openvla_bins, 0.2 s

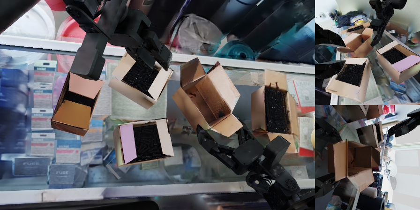R 137 39 834, -60 -65 46, 80 -44 42, 75. L 3 -94 703, 47 37 80, -82 -16 56, 36. Camera 753, 31 -29 -90

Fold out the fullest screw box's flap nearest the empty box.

128 128 128 128 128 128 167 129 128 128 128 128 128 88
